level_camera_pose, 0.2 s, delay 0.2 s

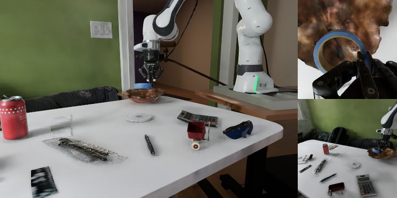R 12 139 1051, -1 98 -21, 98 -3 -21, 11. Camera 239, 0 20 98, 100 0 0
R503535513499598479598497479011

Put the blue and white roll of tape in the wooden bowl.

R501543515498598480598498480000
